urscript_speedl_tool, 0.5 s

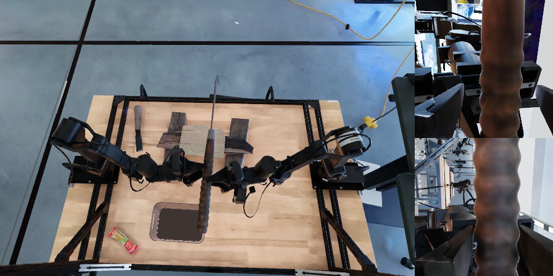R 0 775 205, -97 -18 -18, 18 -98 -1, 35. L -10 776 244, 99 -16 5, -16 -99 1, 58. Camera 1027, 0 91 42, 100 0 0

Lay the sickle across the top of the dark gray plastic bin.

speedl(in_tool([0.000, 0.000, 0.000, 0.00, 0.00, 0.00]), a=5) # right
rq_move(255) # right
speedl(in_tool([0.000, 0.002, 0.019, 0.00, 0.00, 0.00]), a=5) # left
rq_move(70) # left
